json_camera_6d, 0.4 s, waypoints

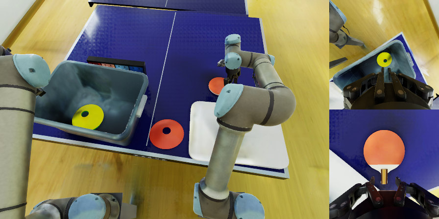R 428 -150 1126, 26 67 70, 70 -63 35, 71. L -477 -70 681, -4 35 94, -72 -66 21, 15. Camera 979, -1 -50 -87
{"right": {"position": [0.428, -0.150, 1.126], "rotation": [-0.669, -0.396, 0.629, 0.697, -0.627, 0.347], "gripper": 0.071}, "left": {"position": [-0.477, -0.070, 0.681], "rotation": [-0.689, 0.670, -0.278, -0.724, -0.657, 0.212], "gripper": 0.015}}

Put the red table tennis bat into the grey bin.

{"right": {"position": [0.444, -0.101, 1.171], "rotation": [-0.669, -0.394, 0.630, 0.697, -0.626, 0.348], "gripper": 0.070}, "left": {"position": [-0.477, -0.070, 0.681], "rotation": [-0.689, 0.670, -0.278, -0.724, -0.657, 0.212], "gripper": 0.015}}
